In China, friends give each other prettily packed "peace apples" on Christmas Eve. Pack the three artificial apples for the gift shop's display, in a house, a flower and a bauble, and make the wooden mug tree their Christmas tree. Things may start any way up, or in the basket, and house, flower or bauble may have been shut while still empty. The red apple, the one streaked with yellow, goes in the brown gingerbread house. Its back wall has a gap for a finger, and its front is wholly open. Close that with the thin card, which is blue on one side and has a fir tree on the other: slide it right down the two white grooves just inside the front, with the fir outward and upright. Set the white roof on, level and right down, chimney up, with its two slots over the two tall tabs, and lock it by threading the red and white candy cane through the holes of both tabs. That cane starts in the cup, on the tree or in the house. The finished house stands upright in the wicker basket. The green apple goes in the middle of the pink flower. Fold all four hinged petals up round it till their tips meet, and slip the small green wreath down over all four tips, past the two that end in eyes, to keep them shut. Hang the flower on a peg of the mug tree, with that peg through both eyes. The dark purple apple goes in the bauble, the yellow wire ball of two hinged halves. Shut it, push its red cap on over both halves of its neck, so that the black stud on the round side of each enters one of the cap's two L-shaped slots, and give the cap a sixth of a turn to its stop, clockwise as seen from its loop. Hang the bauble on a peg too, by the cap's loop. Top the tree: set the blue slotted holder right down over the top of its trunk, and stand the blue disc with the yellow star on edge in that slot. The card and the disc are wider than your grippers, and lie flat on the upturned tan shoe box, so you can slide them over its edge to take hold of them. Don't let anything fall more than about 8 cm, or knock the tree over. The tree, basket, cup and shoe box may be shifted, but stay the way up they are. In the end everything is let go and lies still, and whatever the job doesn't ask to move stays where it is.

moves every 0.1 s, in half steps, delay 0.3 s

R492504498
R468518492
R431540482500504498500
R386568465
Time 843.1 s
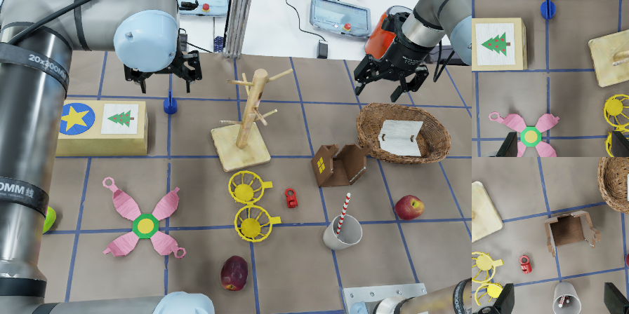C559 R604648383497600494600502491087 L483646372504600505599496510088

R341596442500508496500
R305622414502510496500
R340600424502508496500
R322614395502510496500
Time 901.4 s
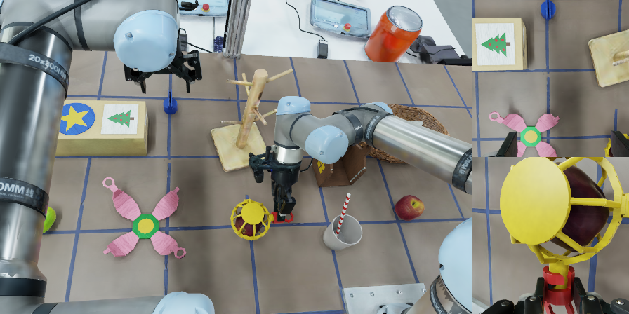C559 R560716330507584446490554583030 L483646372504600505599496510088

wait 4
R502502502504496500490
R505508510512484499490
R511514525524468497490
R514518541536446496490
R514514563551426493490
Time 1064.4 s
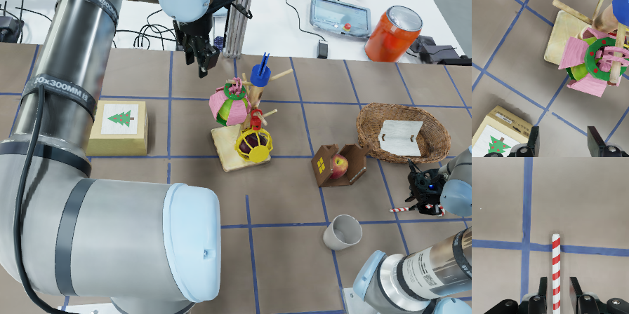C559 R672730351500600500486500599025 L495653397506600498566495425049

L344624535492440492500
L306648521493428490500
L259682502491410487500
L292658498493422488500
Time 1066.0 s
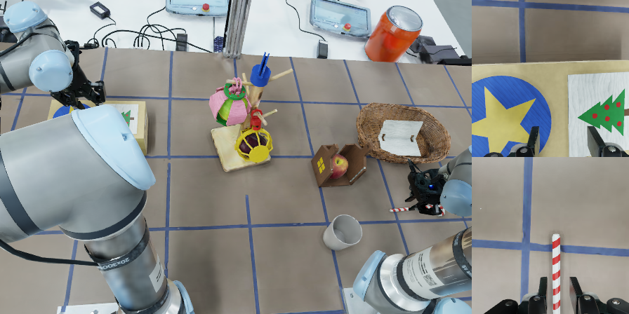C559 R672730351500600500486500599025 L426705399520598502597479509049

hold
hold
hold
hold
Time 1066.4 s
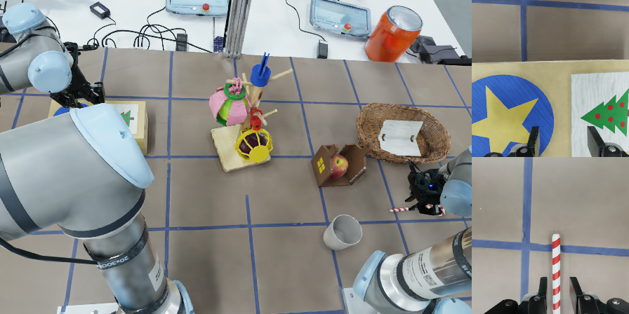C559 R672730351500600500486500599025 L425706398521598501597479510049

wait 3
L508508500500500500460
L514518503500498500460
L520528505500498500460
L524536505
L520530505500500500463
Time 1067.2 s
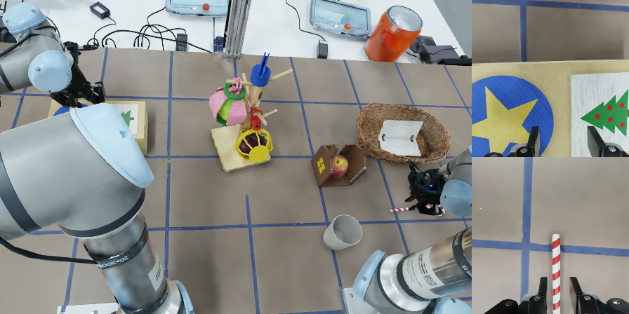C559 R672730351500600500486500599025 L426706399521598502597479510044

L514522503500500500477
L508522500500500500492
L504524500500500500492
L502526498
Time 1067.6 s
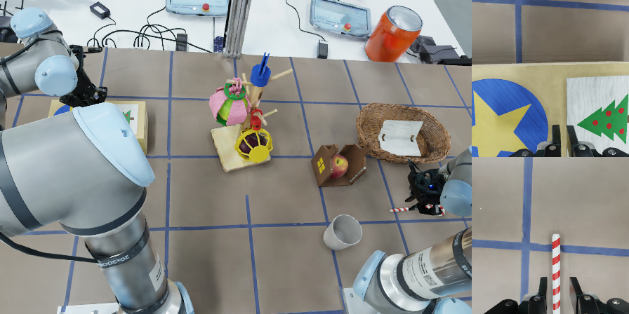C559 R672730351500600500486500599025 L428710400521598502597479510006

L500530498
L500524498
L500518498
L500512498
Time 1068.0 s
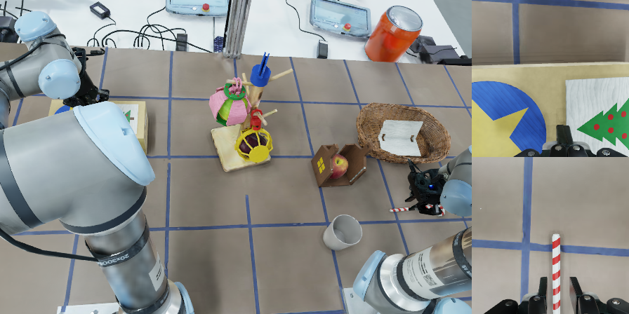C559 R672730351500600500486500599025 L429712400521598502597479510001

L500506500
L500504500
hold
L490500499
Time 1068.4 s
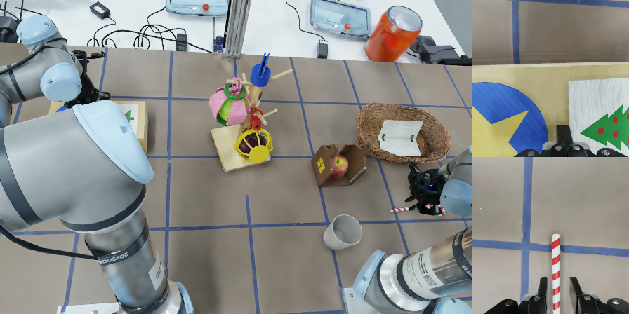C559 R672730351500600500486500599025 L429714400521598502597479510001

L482500497
L472500496
L464500496
L500500500
L500500500
L514500501
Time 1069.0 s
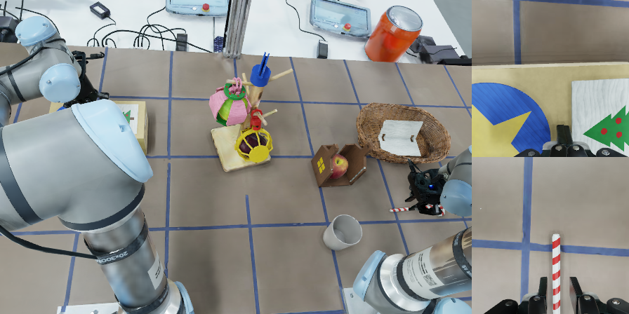C559 R672730351500600500486500599025 L427714400521598502597479510000

L514500501
L514498501
L512496499
L508494498
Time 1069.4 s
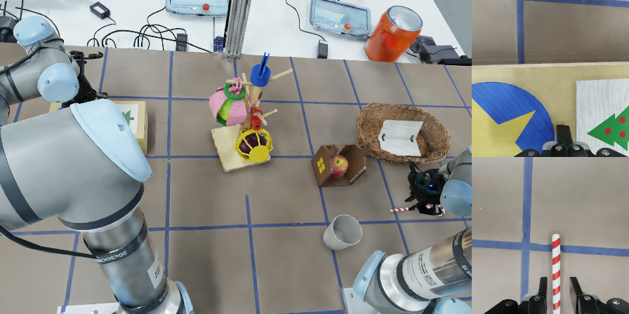C559 R672730351500600500486500599025 L427714400520598502597480510001

L518494499
L516482499500500498540
L514470499500500500540
L508460500500500500540
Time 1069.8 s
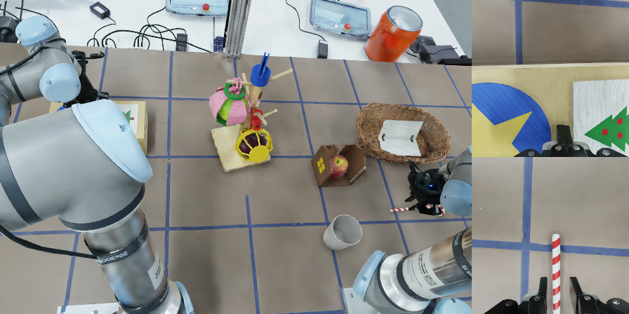C559 R672730351500600500486500599025 L428714400520598502597479510001

L504450500502500500540
L502446502502500500540
L500446502502500500540
L500456502502500500526
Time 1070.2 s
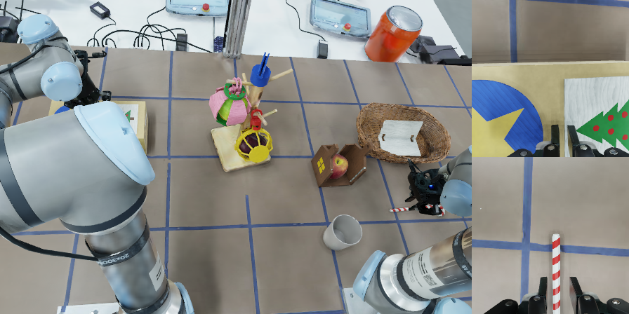C559 R672730351500600500486500599025 L430711399521598502597479510026

L500468502500500500526
L500478502500500500519
L500486502500500500507
L500490502
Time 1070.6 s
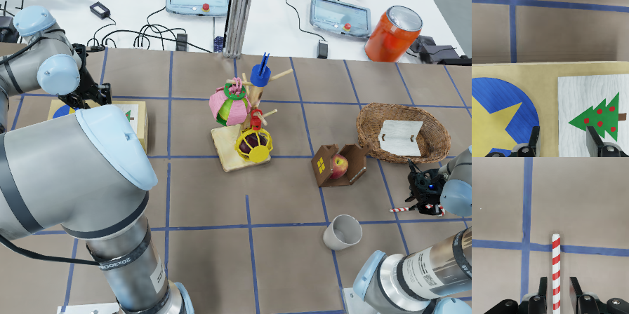C559 R672730351500600500486500599025 L430706399521598502597479510060

L500492500
L500492500
L500494500
hold
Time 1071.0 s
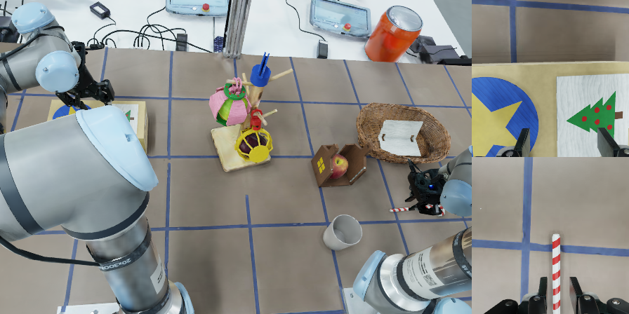C559 R672730351500600500486500599025 L430705400521598502597479510067

hold
hold
hold
hold
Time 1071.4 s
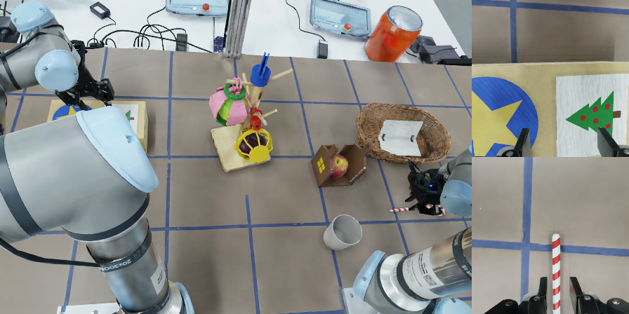C559 R672730351500600500486500599025 L430704400521598502597479510067

L492504500
L476506499
L466508498
L468508498
L476506499
L486506497
L492504498
L494504498
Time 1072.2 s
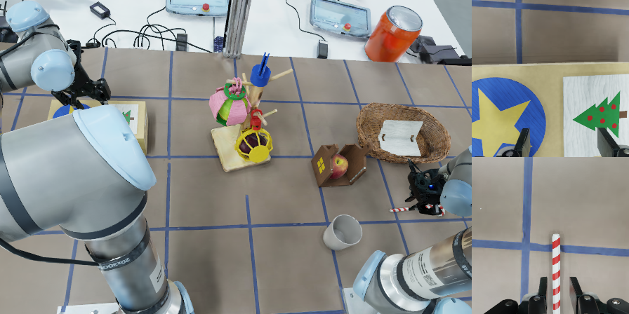C559 R672730351500600500486500599025 L427705399521598502597479510067

L496504498
L498504500
hold
hold
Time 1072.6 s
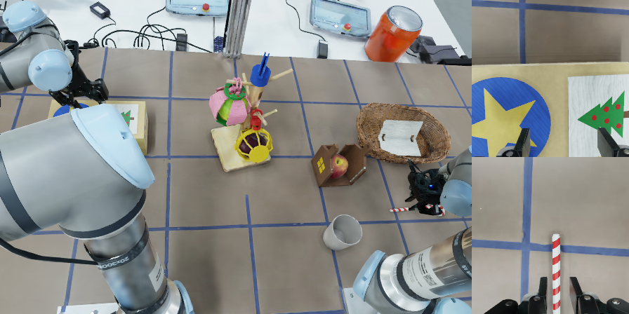C559 R672730351500600500486500599025 L426705399521598502597479510067

hold
hold
hold
L506508500500500502460
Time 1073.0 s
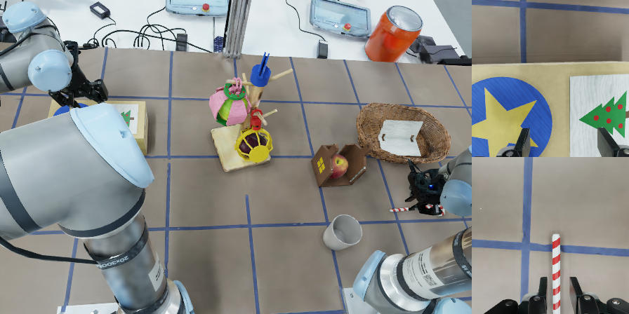C559 R672730351500600500486500599025 L426705399521598502597479510067

L512520501500500502460
L518530501500500500460
L524536501
L520530501500500500460
L514522501500500500460
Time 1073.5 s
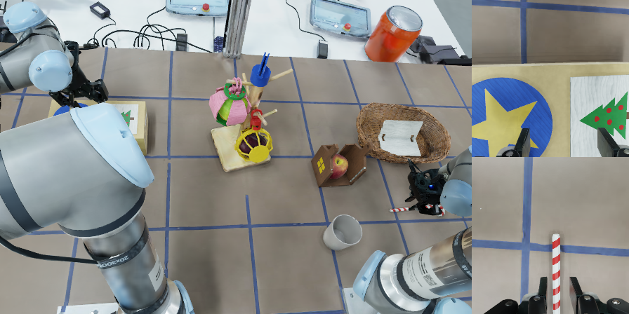C559 R672730351500600500486500599025 L426707399521598502597479510056

L510520501500500500473
L506520500500500500474
L504524500500500500481
L502528500500500500493
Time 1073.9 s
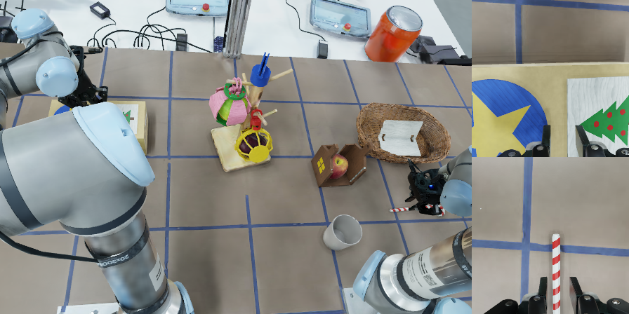C559 R672730351500600500486500599025 L428710400521598502597479511020

L502522498
L502516498
L502510498
L502506498
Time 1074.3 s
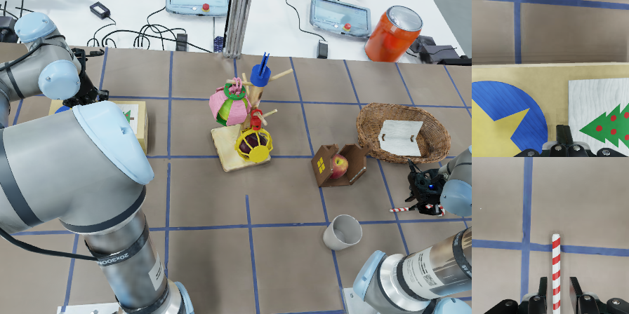C559 R672730351500600500486500599025 L428713400521598502597479511001

hold
hold
L492500500
L484500499
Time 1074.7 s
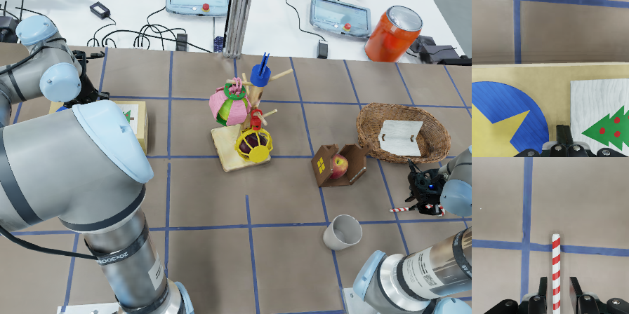C559 R672730351500600500486500599025 L428714399521598502597479511001

L474500498
L466498498
L460498496
L460498496
L458498496
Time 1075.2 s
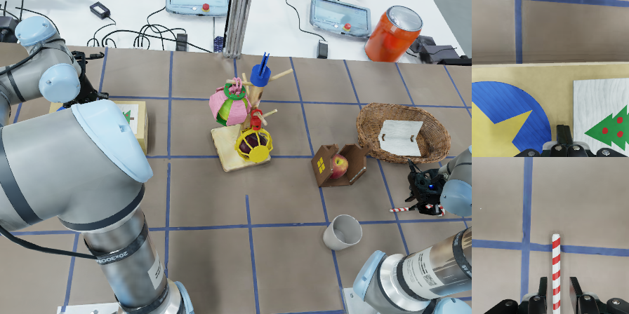C559 R672730351500600500486500599025 L426714399521598502597479510001

L458500496
L458500496
L458500496
L456502493
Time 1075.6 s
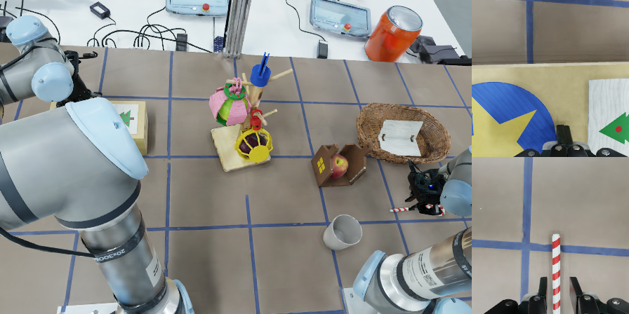C559 R672730351500600500486500599025 L422714399521598502597479510000

L456502493
L464502494
L500500500
hold
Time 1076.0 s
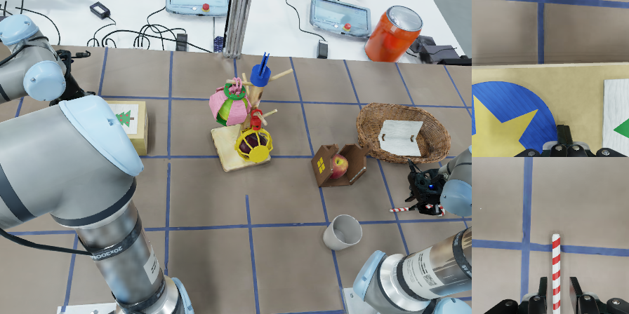C559 R672730351500600500486500599025 L418713399521598502597479510000

hold
hold
L502488500500500500540
L502476500500500500540
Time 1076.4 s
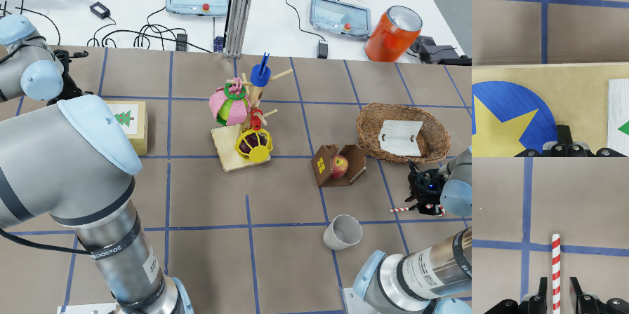C559 R672730351500600500486500599025 L418713399521598502597479510000

L500464500500500500540
L500452502502500500540
L500446502502500500540
L500446502502500500540
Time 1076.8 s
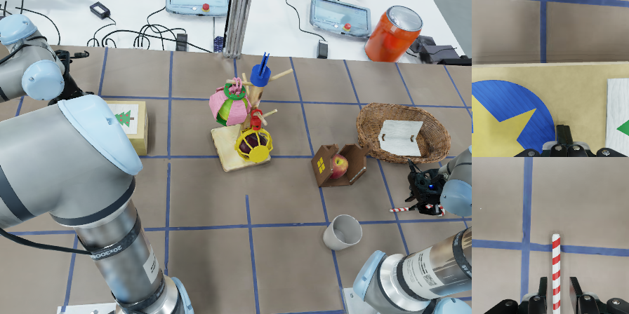C559 R672730351500600500486500599025 L418712399521598502597479511019

L500458502502500500526
L498470502502500500526
L498480502500500500519
L498486502500500500507
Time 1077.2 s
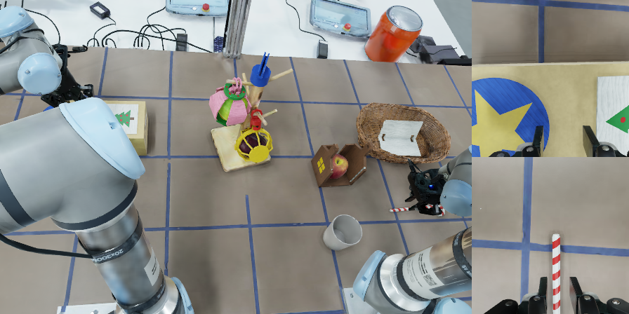C559 R672730351500600500486500599025 L418707399521598502597479511053

L498490502
L498492500
L498494500
L498496500
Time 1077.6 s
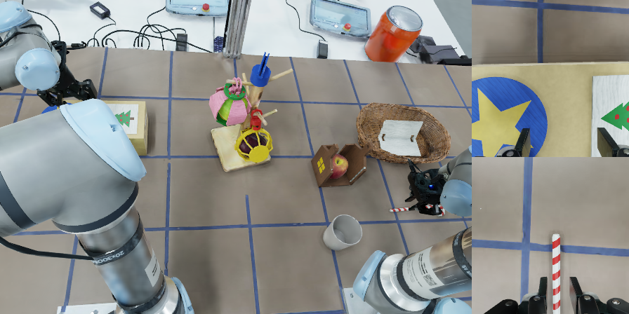C559 R672730351500600500486500599025 L418706399521598502597479511067

hold
hold
hold
hold
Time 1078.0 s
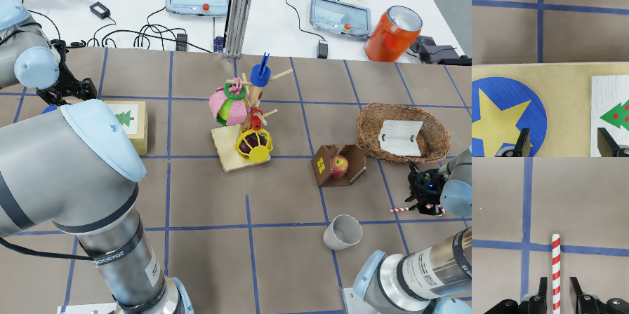C559 R672730351500600500486500599025 L418705399521598502597479510067

hold
L498502500
L492504500
L490506497
L490506497
L494506498
L496506500
L500504500
L500504500
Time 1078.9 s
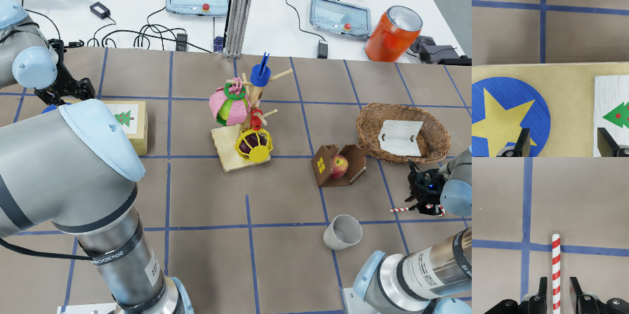C559 R672730351500600500486500599025 L417705399521598502597479510067

hold
hold
hold
hold
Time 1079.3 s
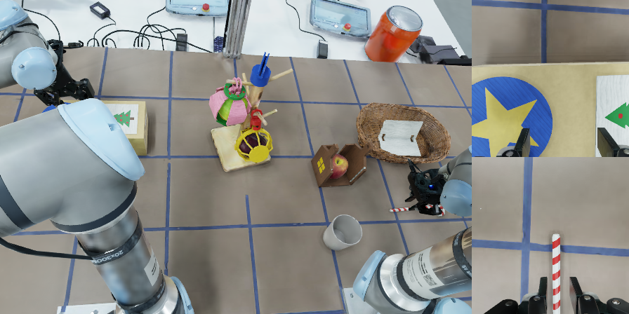C559 R672730351500600500486500599025 L417705399521598502597479510067

hold
L504506500500500500460
L508512500500500500460
L510518501500500500460
L512522501
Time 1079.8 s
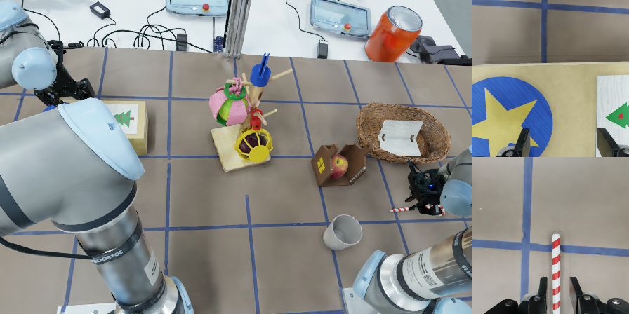C559 R672730351500600500486500599025 L417705398521598502597479510067

L514522501500500500460
L512522501500500500460
L512520501500500500473
L512518501500500500474
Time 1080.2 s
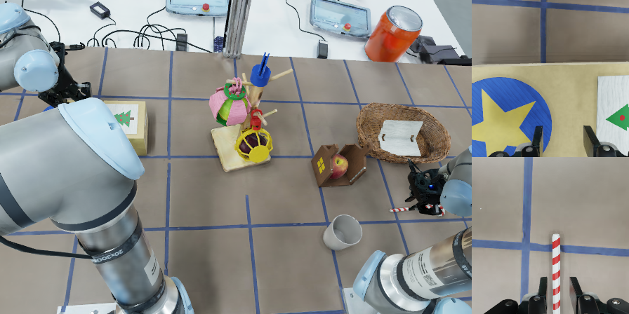C559 R672730351500600500486500599025 L418707399521598502597479511028

L510518501500502500481
L510516501500502500493
L508512500
L506508500
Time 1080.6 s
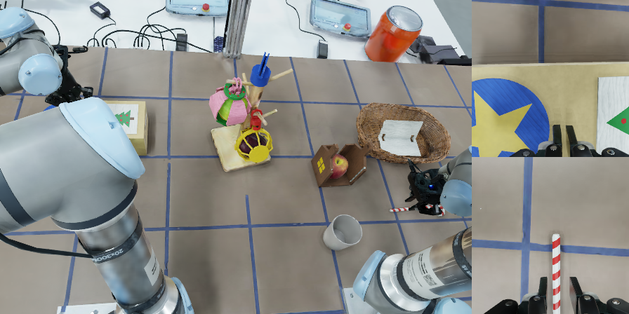C559 R672730351500600500486500599025 L419710399521598502597479511001

L504506500
L504506500
L502508500
L502508500
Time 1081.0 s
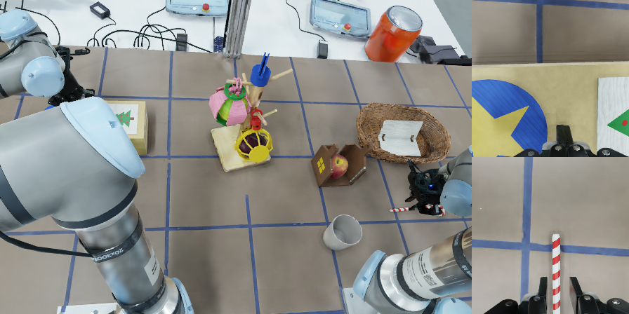C559 R672730351500600500486500599025 L419711399521598502597479510001

L500508500
L500508500
L500508500
L500506500
